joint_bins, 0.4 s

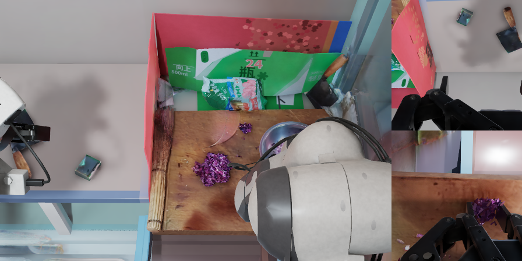R joints 39 8 -38 -160 5 167 -8, 376 -265 72, 0 -5 -100, -5 100 -5, 34. L joints 2 -64 9 -160 3 127 5, 351 302 449, 50 -2 -86, 1 100 -2, 88. Camera -130 -59 1227, 54 3 -84, 5 -100 0

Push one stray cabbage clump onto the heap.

137 139 144 152 153 112 132 0 128 128 128 128 128 128 128 255
